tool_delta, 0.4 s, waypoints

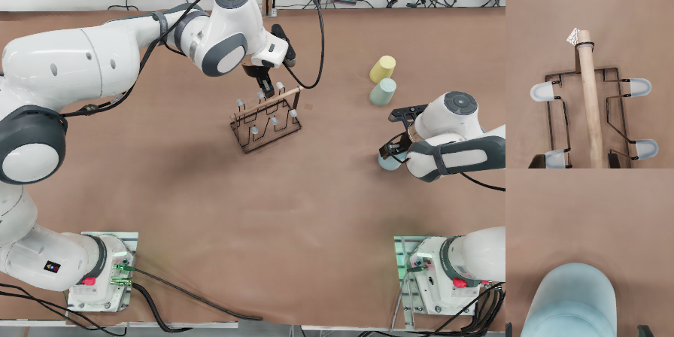R 452 980 371, 1 100 2, 99 -1 16, 85. L 17 813 524, 20 98 4, 37 -4 -93, 45. Camera 1040, -3 95 32, 100 3 0

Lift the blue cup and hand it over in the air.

R506496511502499501458 L474499480491527507499
